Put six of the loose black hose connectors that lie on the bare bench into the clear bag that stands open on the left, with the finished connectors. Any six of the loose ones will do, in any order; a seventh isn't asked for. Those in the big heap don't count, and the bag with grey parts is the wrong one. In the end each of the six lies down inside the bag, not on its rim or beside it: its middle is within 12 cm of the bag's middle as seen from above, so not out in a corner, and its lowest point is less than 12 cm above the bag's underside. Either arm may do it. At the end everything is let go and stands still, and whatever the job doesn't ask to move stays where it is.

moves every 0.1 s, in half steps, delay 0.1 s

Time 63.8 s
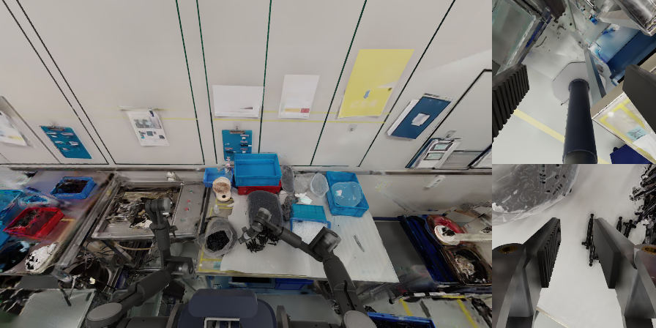C545 R502809387484596524587502550029e589747344 L387793378501600494578503562074e407768334

R546548506e532516486
R513512501
R500500500
hold
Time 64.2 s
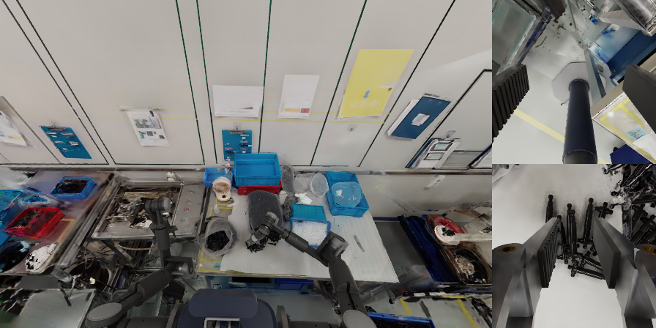C545 R511820389486596524587500549029e598752340 L387793378501600494578503562074e407768334

hold
R496512502500498500488
R493524505500496500488
R494524500499496499491
R499520499
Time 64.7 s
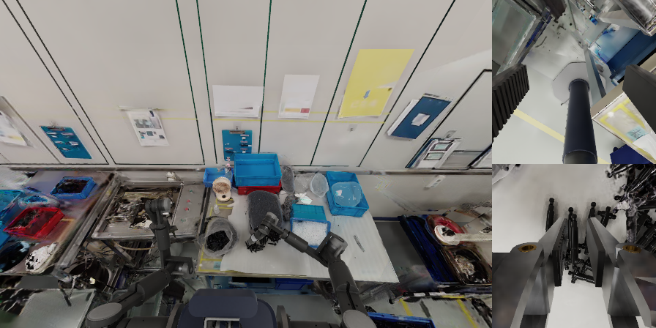C545 R510822390486596524587501550016e597753340 L387793378501600494578503562074e407768334

R497518500
R499514499
R500510497
R500506500
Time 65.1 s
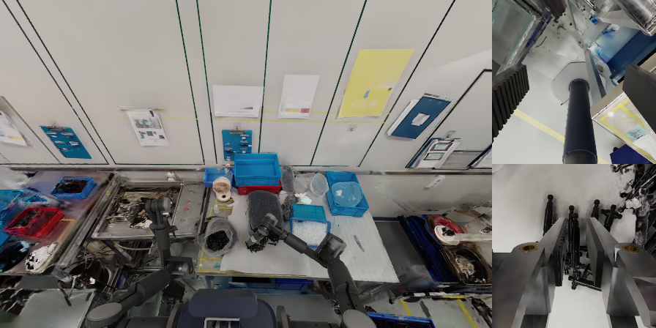C545 R510826390486596523586500551016e596754339 L387793378501600494578503562074e407768334

R500506500
R500504500500500500483
R499500499500500500483
R499500499500500500492
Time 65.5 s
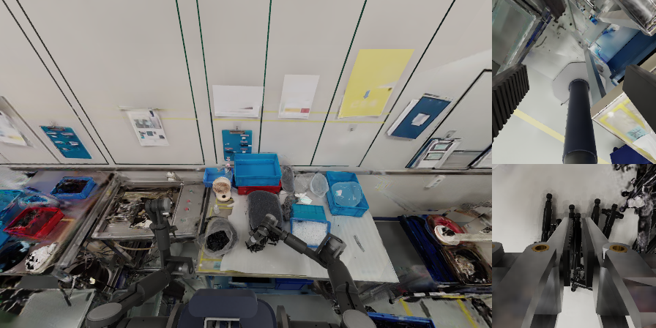C545 R510827390486596523586500551008e596754339 L387793378501600494578503562074e407768334

R500500500500500500493
R500500500500500500493
hold
R500488497
R498476496
R491456489504500501493
R483438480510502501493
